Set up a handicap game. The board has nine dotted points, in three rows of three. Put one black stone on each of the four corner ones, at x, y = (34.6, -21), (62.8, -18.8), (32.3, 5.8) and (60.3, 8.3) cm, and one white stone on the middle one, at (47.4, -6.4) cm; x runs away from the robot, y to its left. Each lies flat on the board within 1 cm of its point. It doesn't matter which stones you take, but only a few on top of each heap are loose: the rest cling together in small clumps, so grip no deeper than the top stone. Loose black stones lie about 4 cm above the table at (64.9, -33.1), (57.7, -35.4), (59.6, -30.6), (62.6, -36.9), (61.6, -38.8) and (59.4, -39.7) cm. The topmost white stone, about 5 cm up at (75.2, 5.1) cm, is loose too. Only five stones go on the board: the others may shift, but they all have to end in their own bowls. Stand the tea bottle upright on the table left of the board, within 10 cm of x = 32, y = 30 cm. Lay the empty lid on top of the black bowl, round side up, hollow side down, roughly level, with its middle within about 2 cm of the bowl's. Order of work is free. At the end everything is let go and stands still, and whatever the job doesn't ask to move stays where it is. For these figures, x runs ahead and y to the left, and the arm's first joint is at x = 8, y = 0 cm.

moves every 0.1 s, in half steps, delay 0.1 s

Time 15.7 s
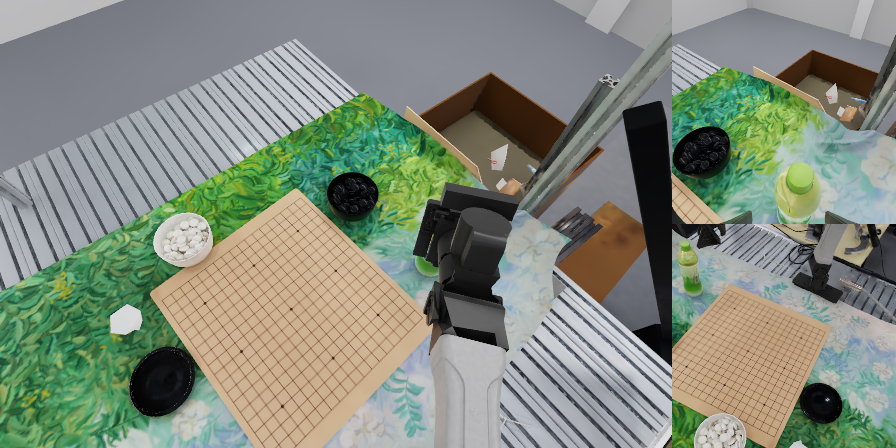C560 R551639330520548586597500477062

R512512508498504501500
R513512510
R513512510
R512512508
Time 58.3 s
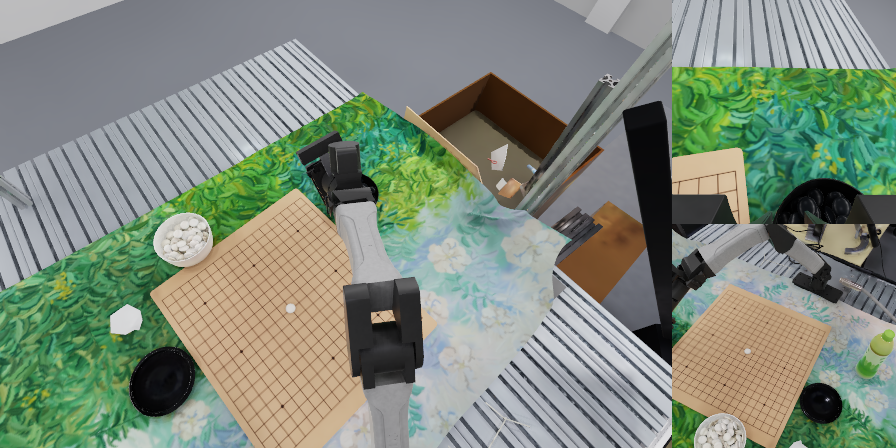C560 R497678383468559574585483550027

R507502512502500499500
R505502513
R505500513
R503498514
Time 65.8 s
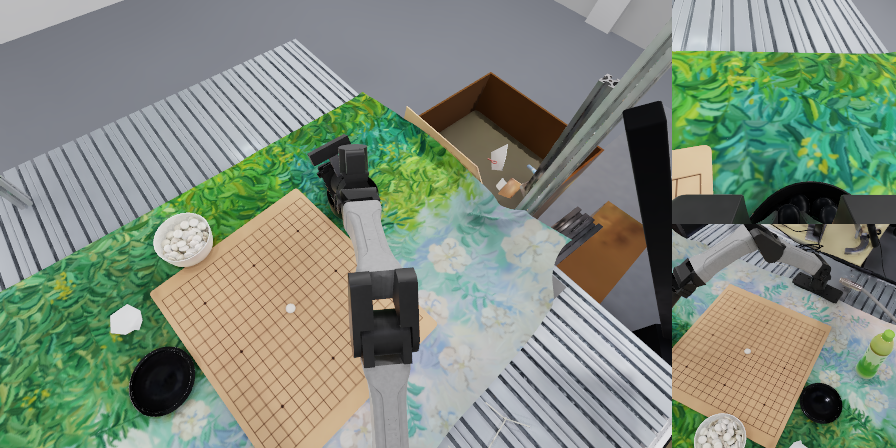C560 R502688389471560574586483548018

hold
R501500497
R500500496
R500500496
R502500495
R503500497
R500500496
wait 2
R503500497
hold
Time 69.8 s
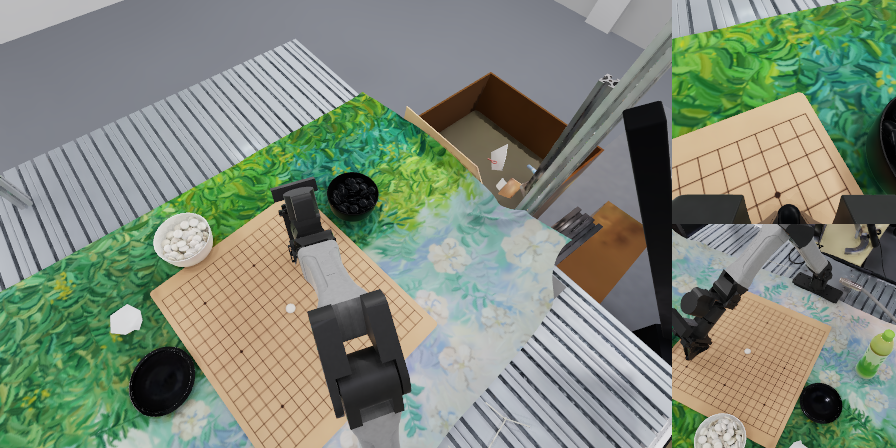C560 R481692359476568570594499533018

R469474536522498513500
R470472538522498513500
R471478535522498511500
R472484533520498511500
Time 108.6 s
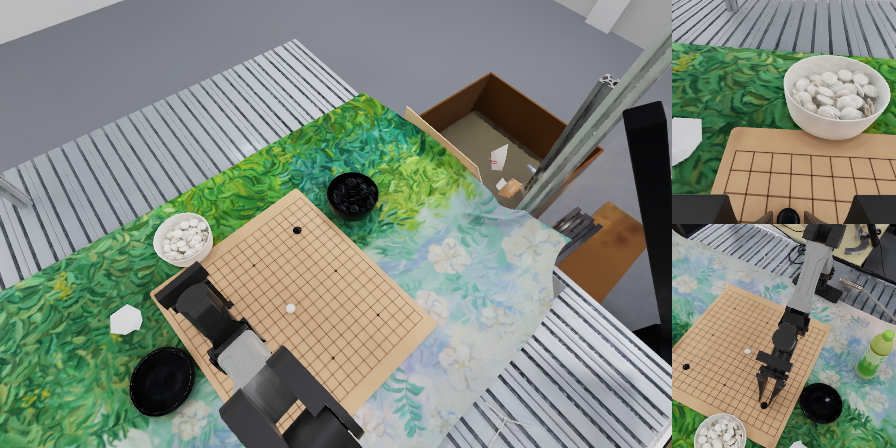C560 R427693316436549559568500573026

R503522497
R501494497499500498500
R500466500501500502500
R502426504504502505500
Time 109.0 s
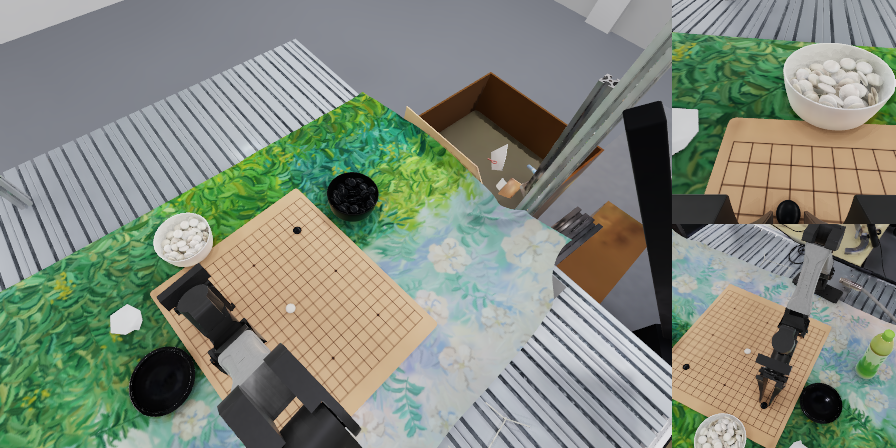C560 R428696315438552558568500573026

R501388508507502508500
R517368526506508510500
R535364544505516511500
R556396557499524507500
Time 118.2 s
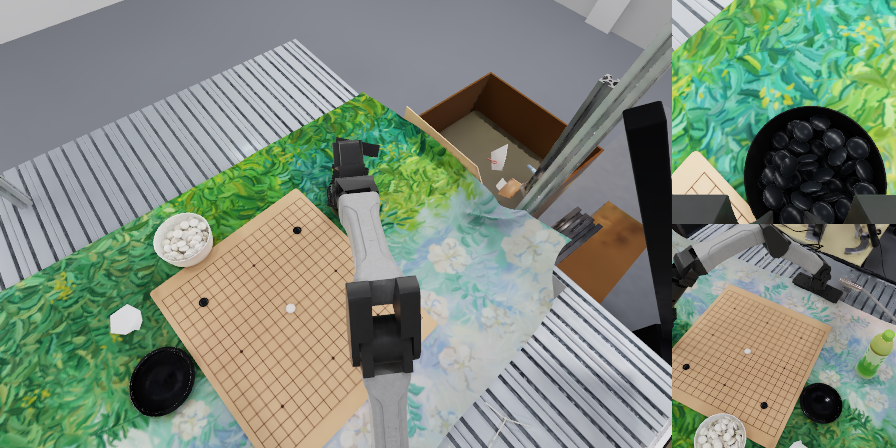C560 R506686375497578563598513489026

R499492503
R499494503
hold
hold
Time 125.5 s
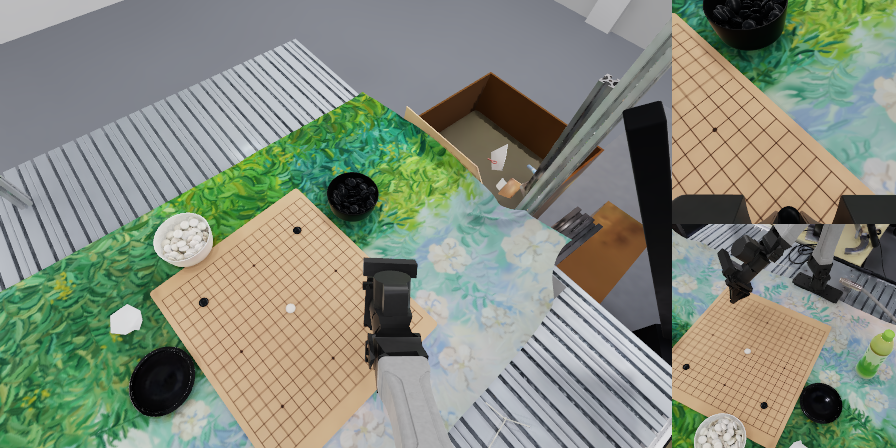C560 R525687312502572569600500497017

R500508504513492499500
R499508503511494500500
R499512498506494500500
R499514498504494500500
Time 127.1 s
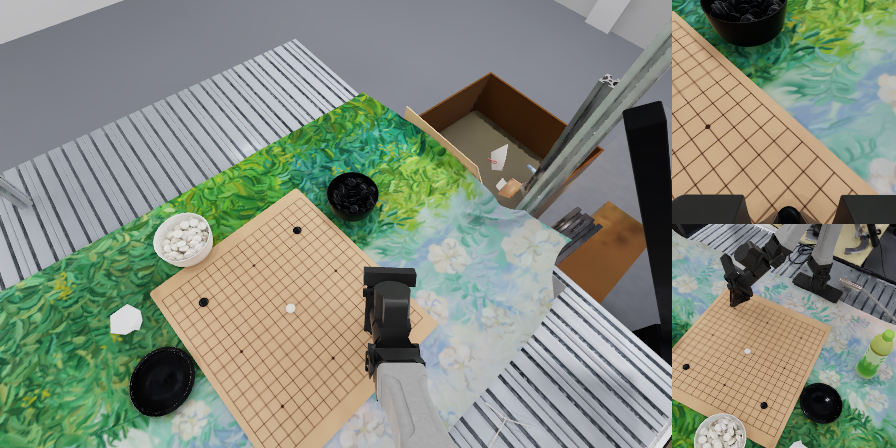C560 R525692312501569572600500498017

R498504494
hold
hold
hold
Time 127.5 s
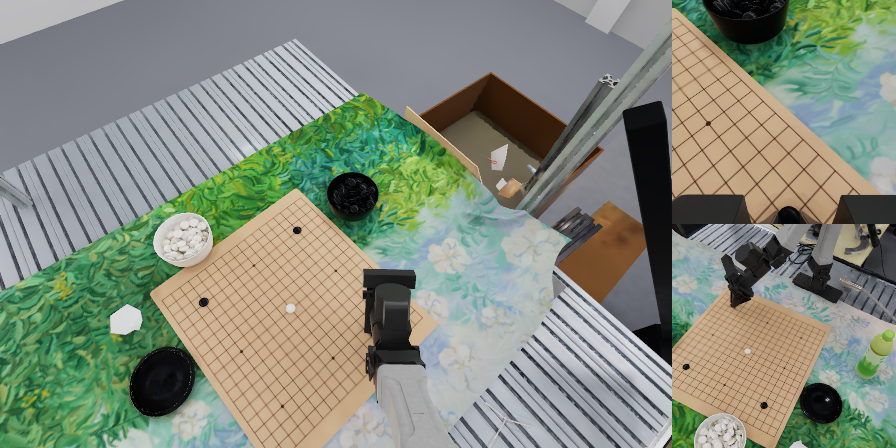C560 R525693312501569573600500499017

hold
hold
hold
hold
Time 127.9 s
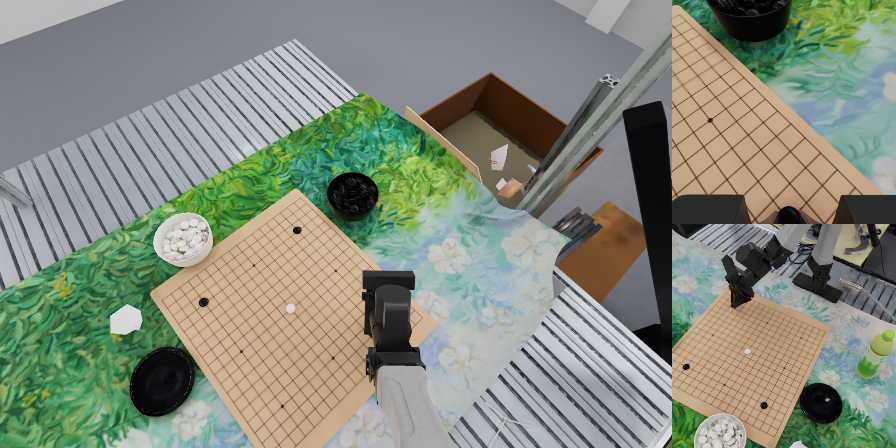C560 R525693311500569573600500501017

R501504497498500501500
R500510496
R500514496496500500500
R500518494494500500500
R500518494492500501500
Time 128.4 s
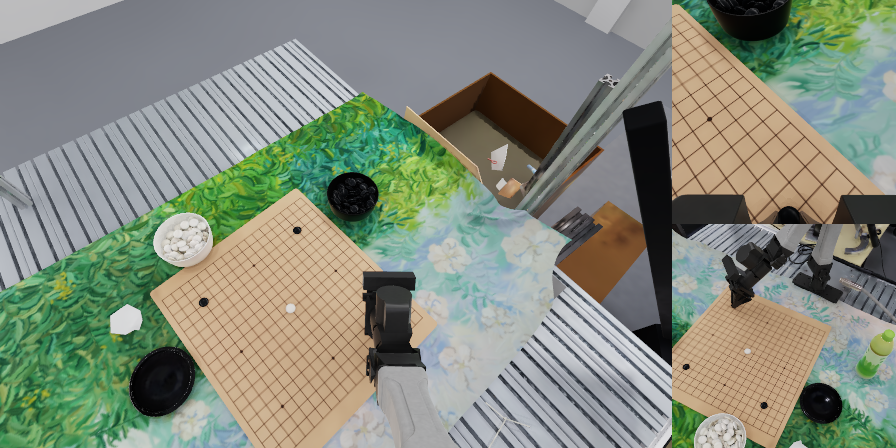C560 R525694311499569572600500501017

R500518494494500500500
R498512496496500500514
R499510498496500500510
R499508498
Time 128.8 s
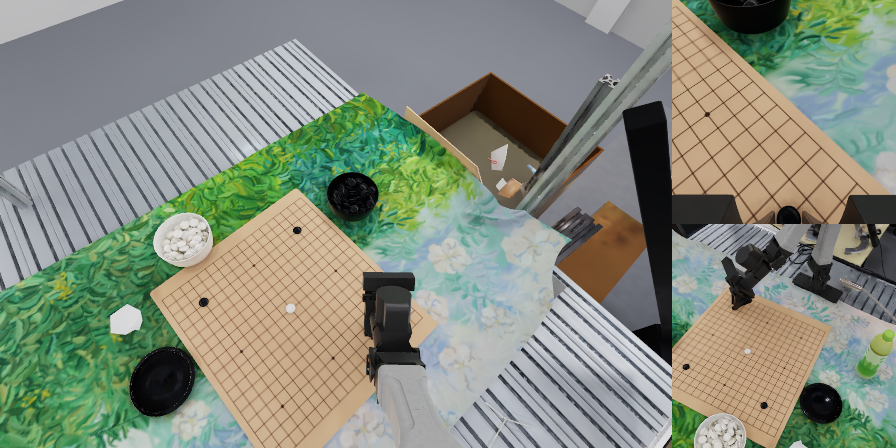C560 R525695311499570571600500501027

R499508498
R499508498
R499508498
R499506498
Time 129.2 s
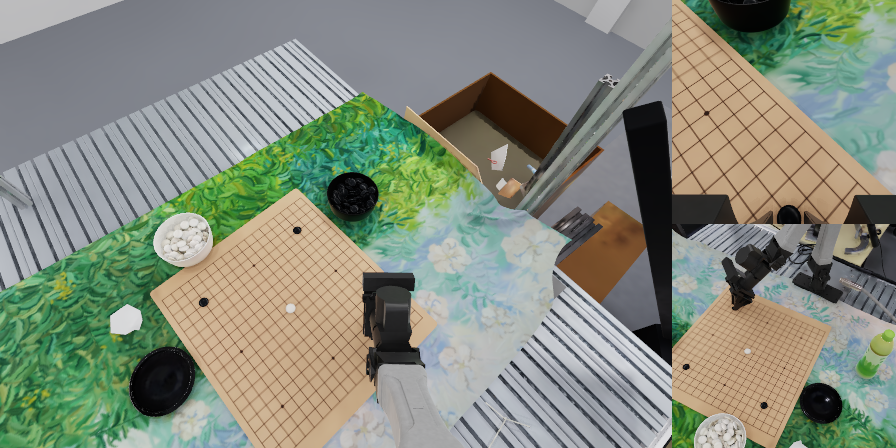C560 R525696310499571571600500501026

hold
R498488501
R501476502
R501456502502502499500
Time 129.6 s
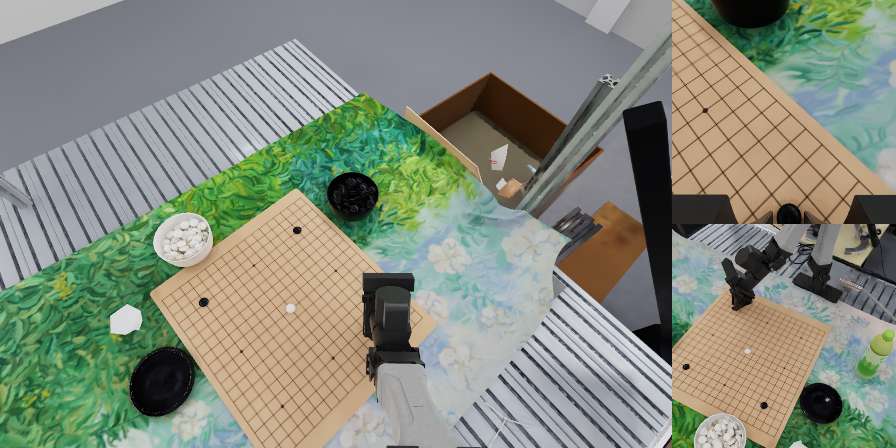C560 R525697310499572570600500501026

R500434506506502500500
R498408516511500500500
R497398520511500500500
R492414540507496501500
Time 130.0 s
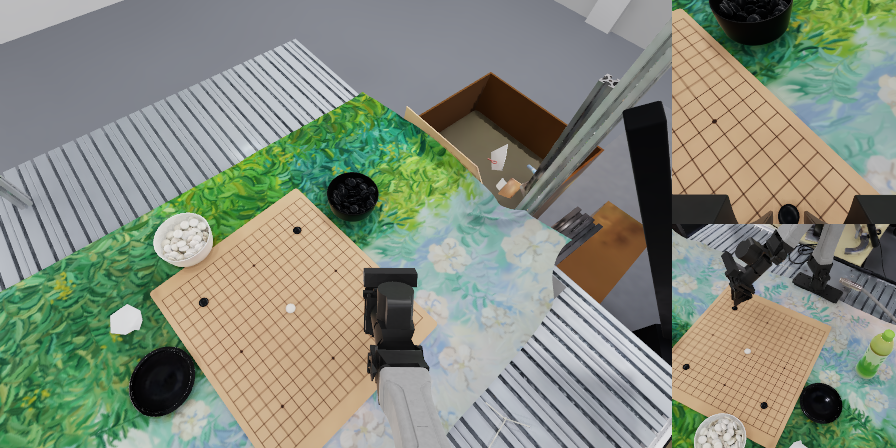C560 R525688311499569572600500501026

R489436554503494503500
R486458562500492504500
R481480566498488505500
R478490569496488506500
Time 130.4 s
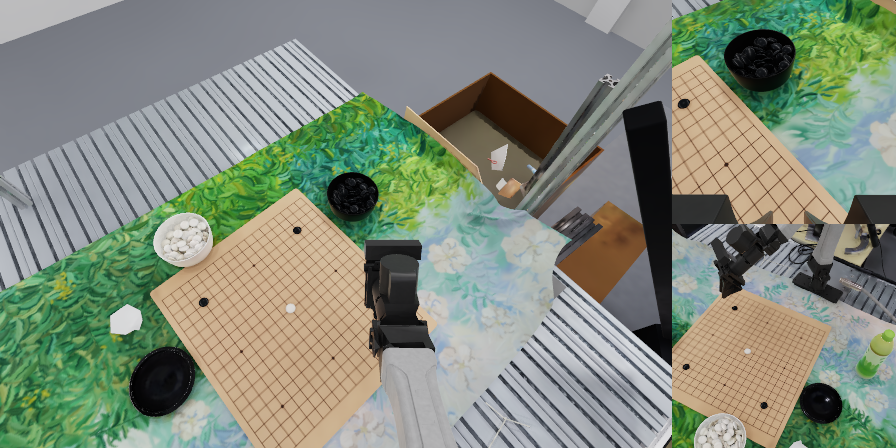C560 R525676322497565576600501503026

R477490576498486505500
R481488555500490504500
R480484558502488504500
R479484565502488504500
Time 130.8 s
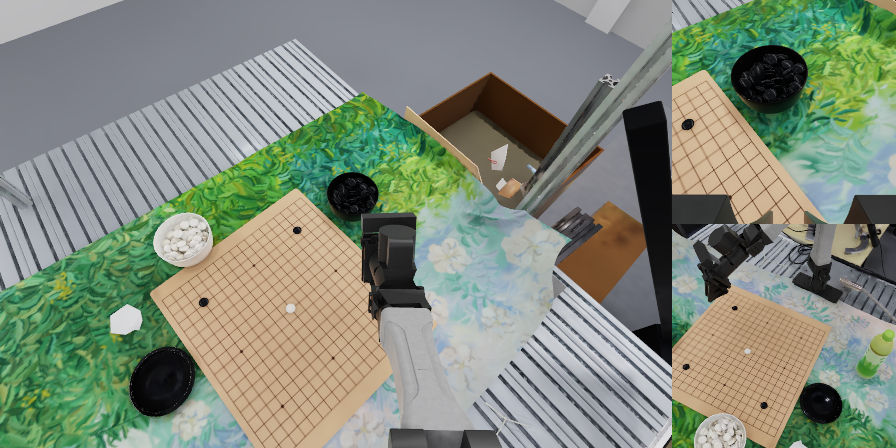C560 R522676333492565576600503507026

R477484581502486506500
R474484586502486506500
R473484582502486506500
R475486571500486506500
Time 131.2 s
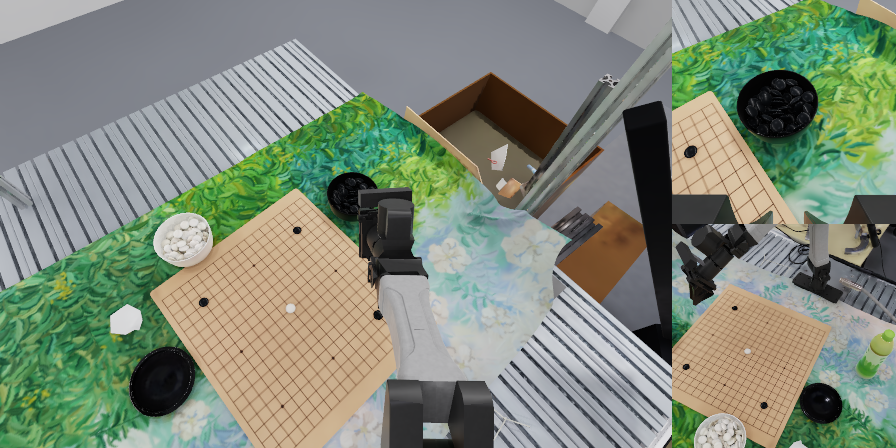C560 R520674347487563577599505513026

R474488569500486506500
R472490570498486505500
R476494557498488505500
R475494560496488506500
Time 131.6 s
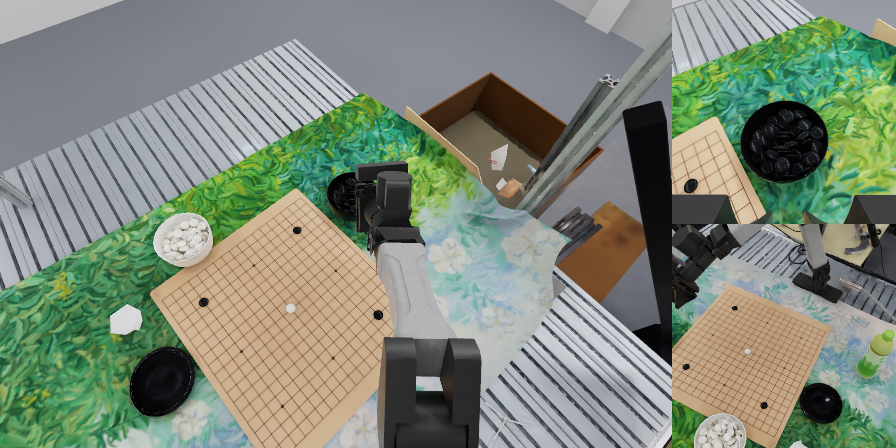C560 R518671361482560578598507518026

R472496559496486506500
R478498546495488504500
R479504543495488504500
R479510543493488505500
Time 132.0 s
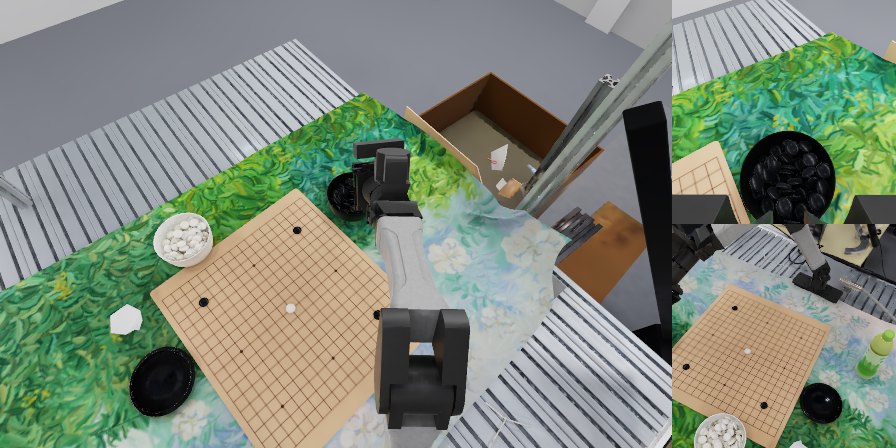C560 R516670372477559577597509523026

R484516552495490504500
R489524548495492504500
R496534534493496503500
R500538528493498503500
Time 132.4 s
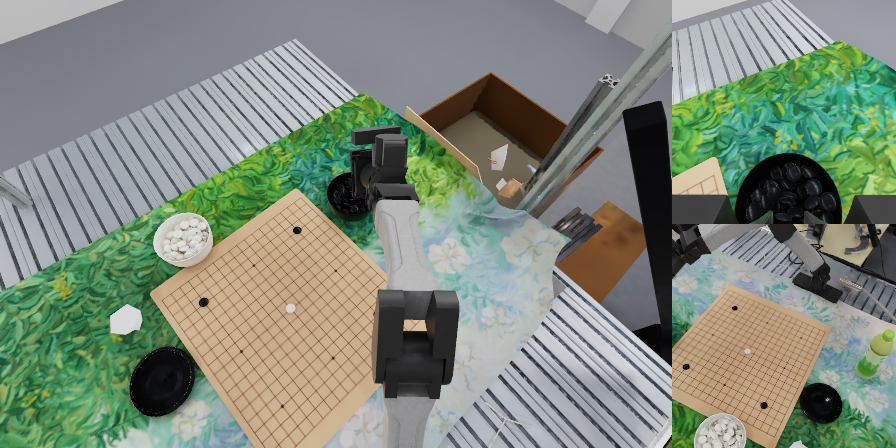C560 R514671381473558577596510526026

R500528515494498500500
R502526510
R505520511
R505514511
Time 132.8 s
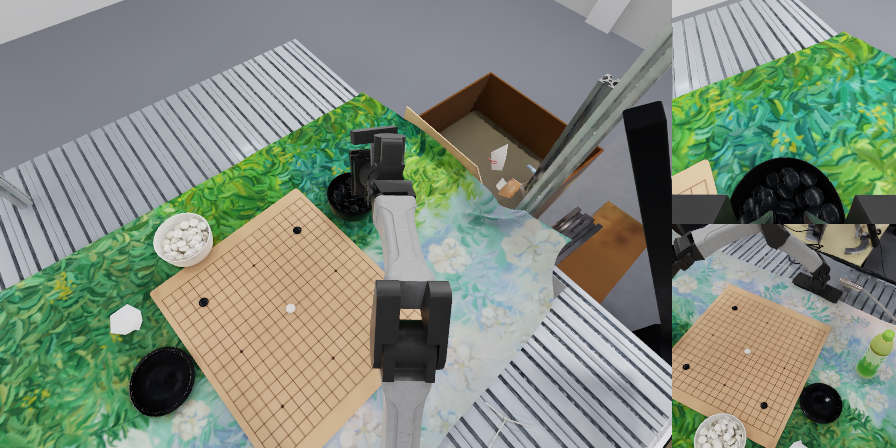C560 R514676384472559575596511527026

R506516510
R510518509
R510514509
R509514507496502502500
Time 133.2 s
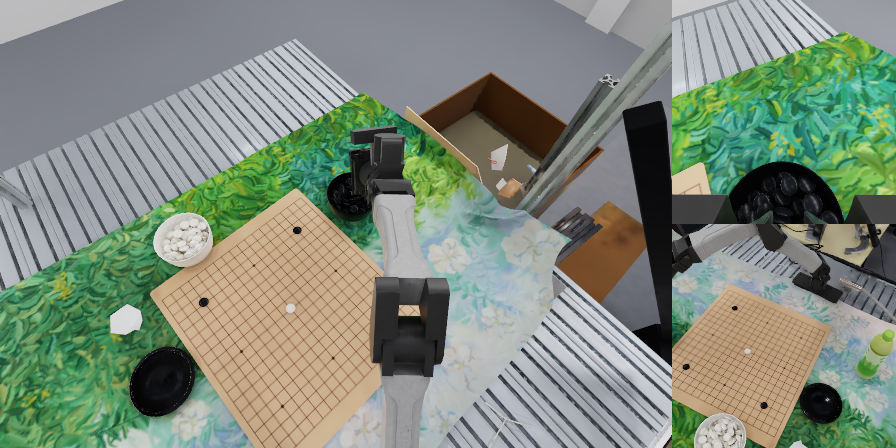C560 R515678386472559576596511527026

R507512506
R505510507
R506512504
R505512502
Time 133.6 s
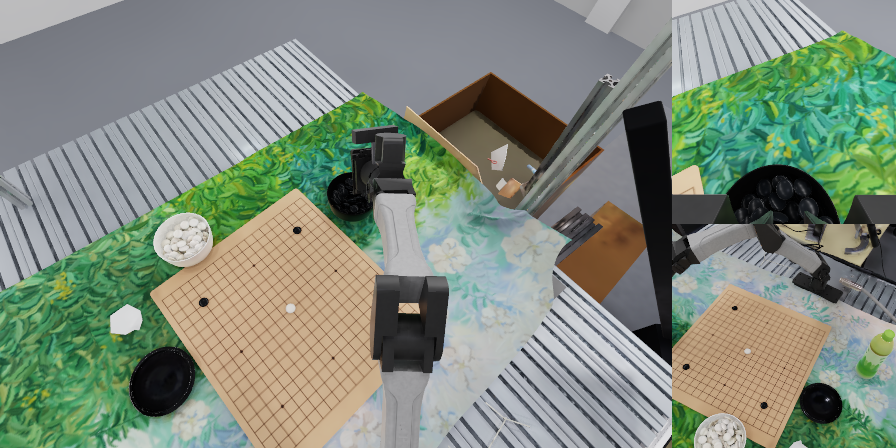C560 R515679388472559576596511527026

R507512501
R508512503
R507510501
R505508502
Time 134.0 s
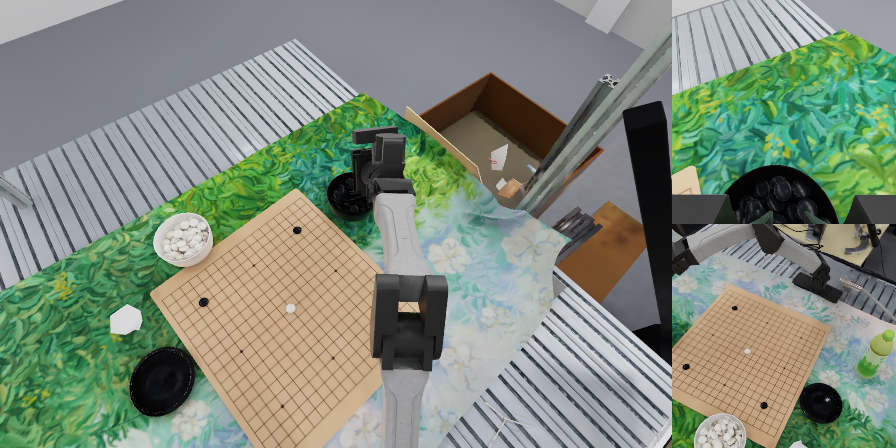C560 R515680388472559576596511527026

R504508500
R504506500
R504506498
R504506498
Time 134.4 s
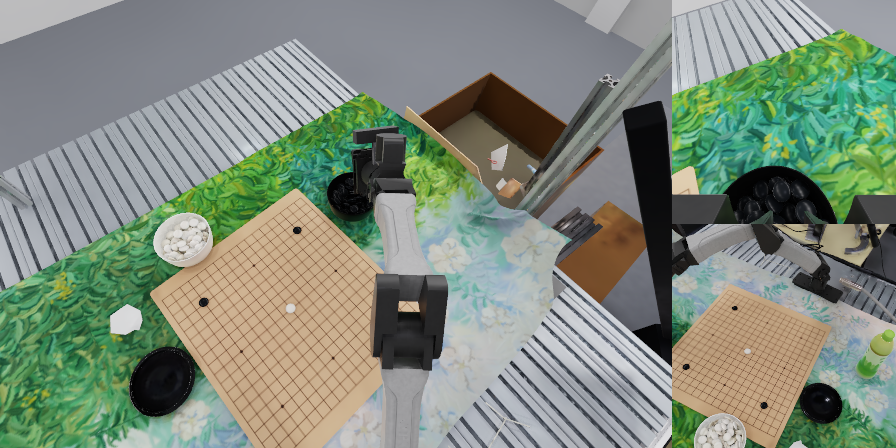C560 R516680388472559576596511527026

R504506498
R502506499
R499504498
hold
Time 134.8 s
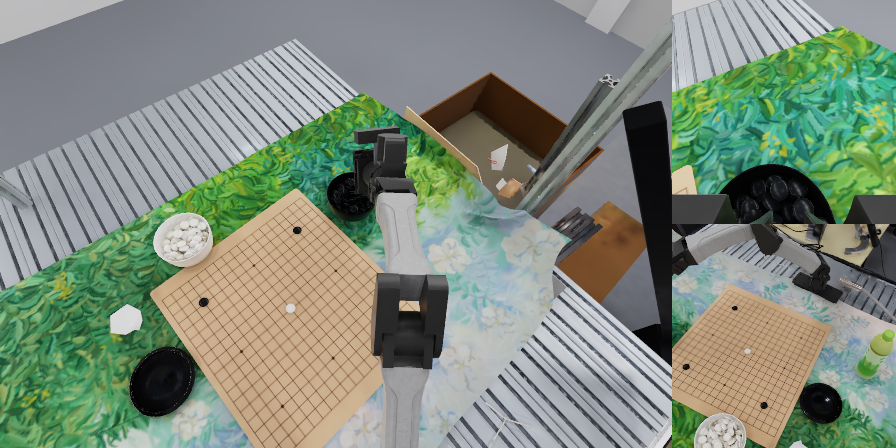C560 R516681388472560575596511526026

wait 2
R502502504
R503506507
R506510510503502501500
R509514511
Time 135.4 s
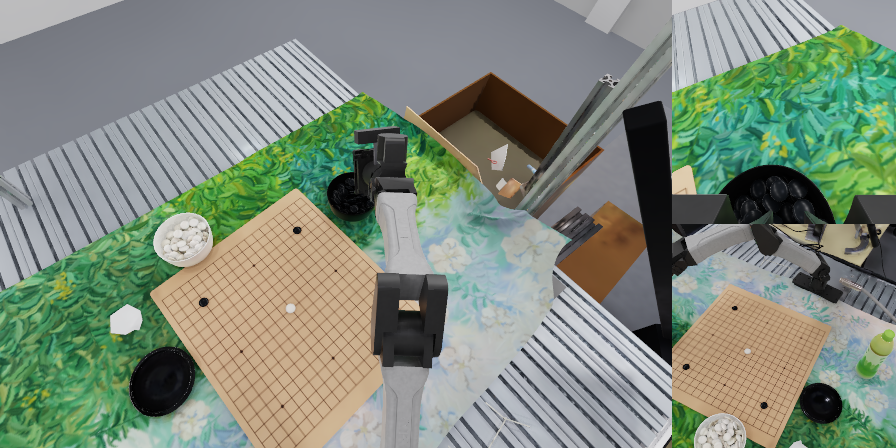C560 R516681389472560575596512527026

R510512509
R510510513
R509506516
R508500519
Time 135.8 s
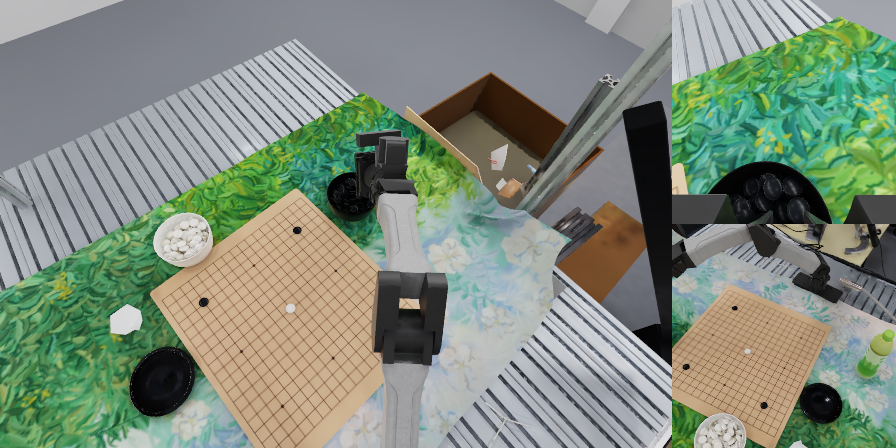C560 R517685389472561574596512526026

R506498515
R506498510
R506500509
R506500509
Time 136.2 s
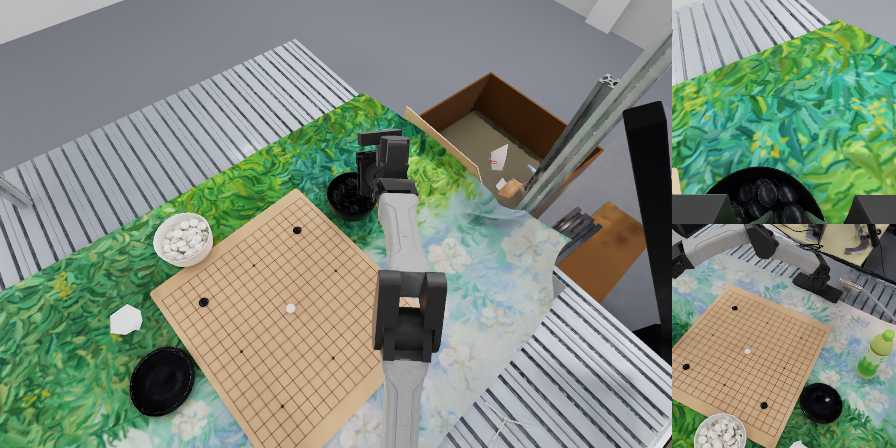C560 R518685391472560575596512526026

R504500509
R503498507
R502498506
R503498503
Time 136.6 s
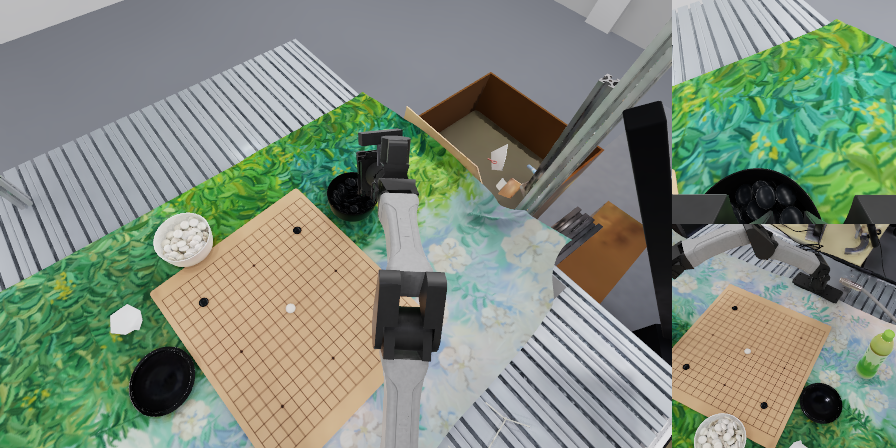C560 R518685391472560575596512526026

R503498503
R503498503
R502498504
R502498504
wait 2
R499502503500502500500
R498506501
R500510500
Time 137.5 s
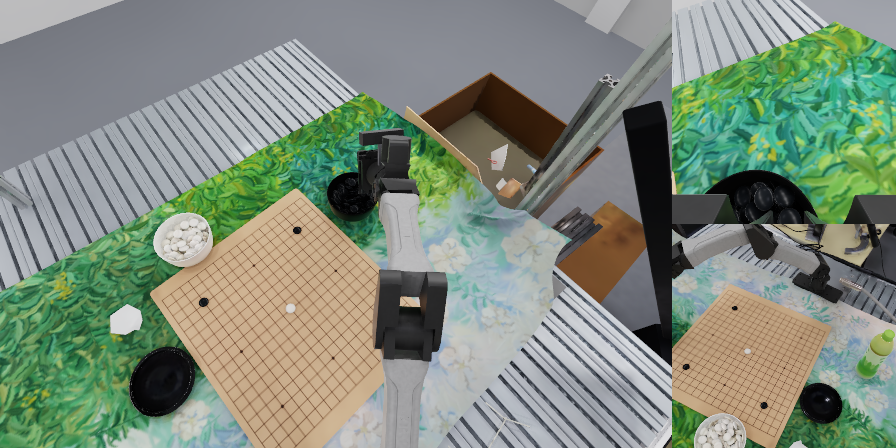C560 R519685391472560575596512526026

R499512498
R499516498
R498520496496502500500
R500524494494502500500
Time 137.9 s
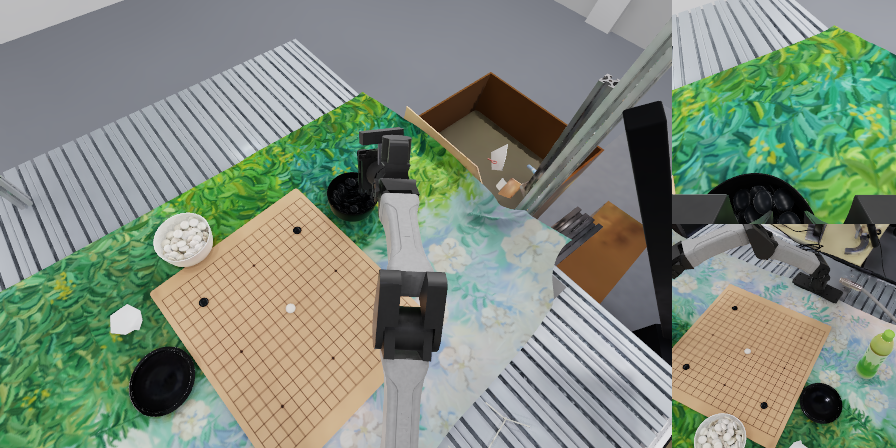C560 R519685392473558576596511526026

R499528492493502499500
R499524492493502499500
R499518492494502500500
R499514492
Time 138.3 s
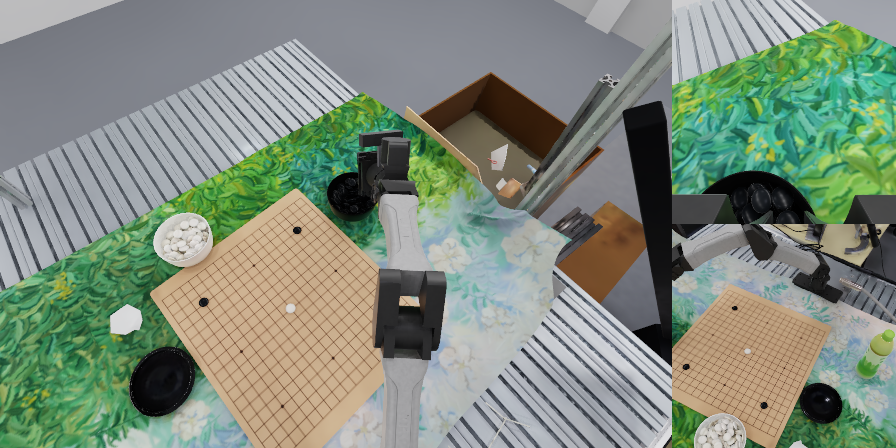C560 R519687392472559576596512526026

R499514492
R499514492
R499514492
R499516492
R499516492
R499514492
R500514494
R500512494
R500510494
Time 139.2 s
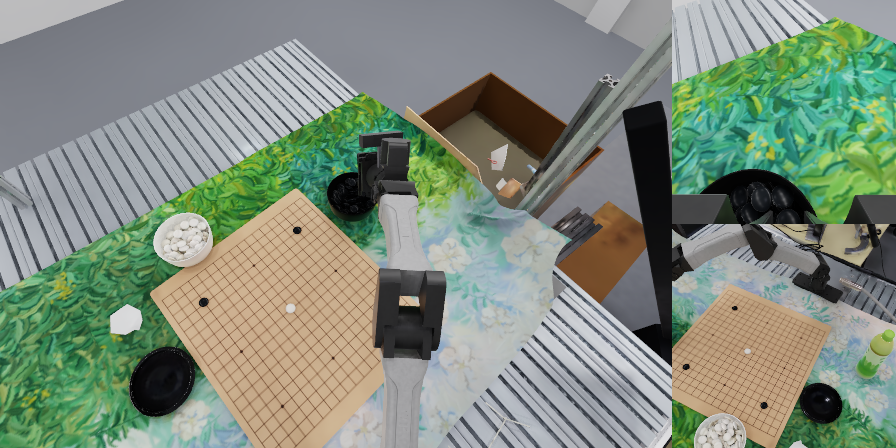C560 R519688392473560575596512525026

R500506496
hold
hold
hold
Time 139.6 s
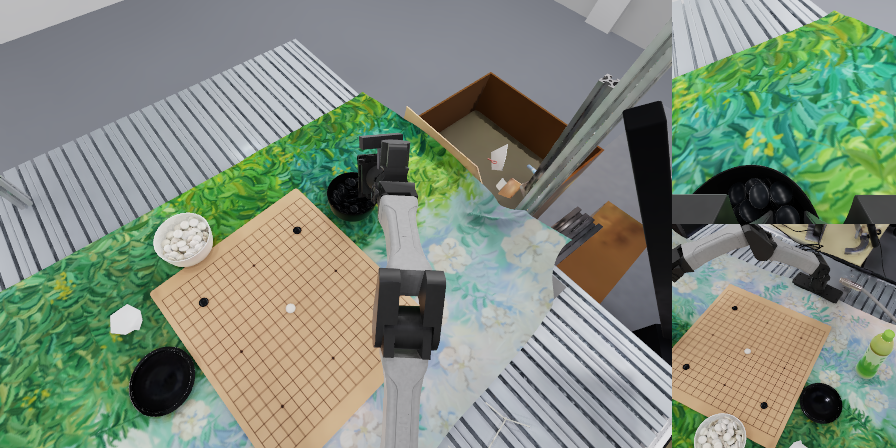C560 R519689391473561575596513524026

hold
R500498500500500500490
R499500498499500498490
hold
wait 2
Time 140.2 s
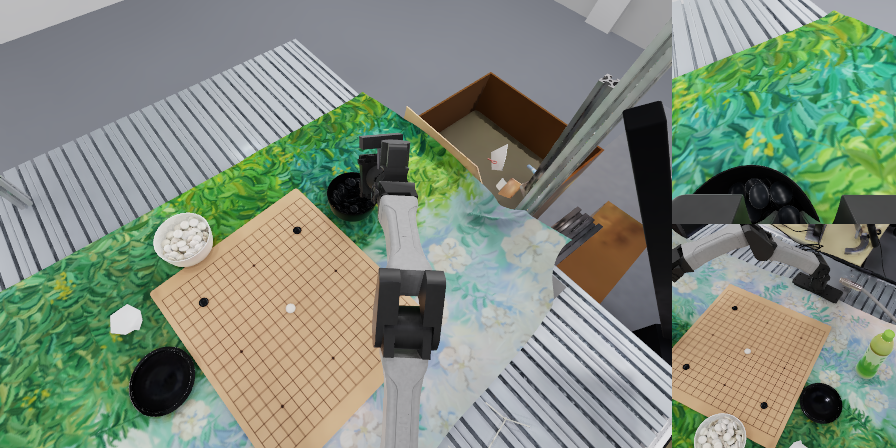C560 R519689391473561575596513524018

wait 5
R502490499500500500495
R503480501503500501495
R501454502506500500495
R500428504513498499509
R498390505519498499500
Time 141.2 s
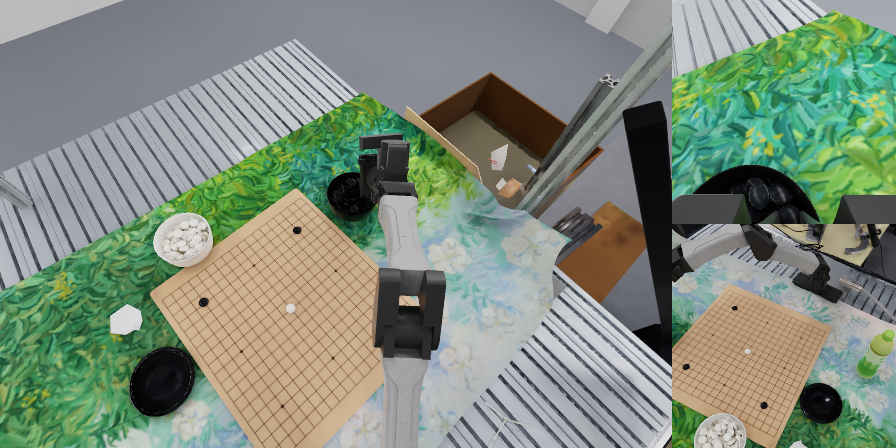C560 R519689391473561574596513524017

R497354508526498500500
R486336493530496499500
R486356497530496499500
R478368483528496500500
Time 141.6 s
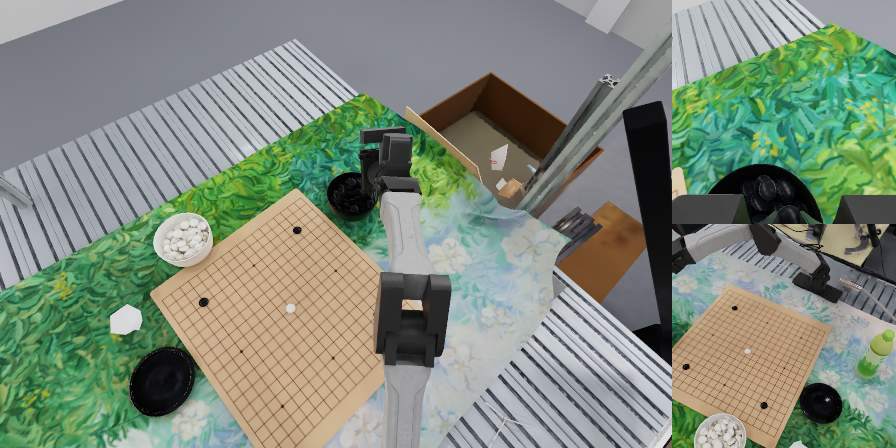C560 R519679388474560575596512524018

R468392474525494498500
R457410453521492498500
R457414463522490500500
R457406468526490500500
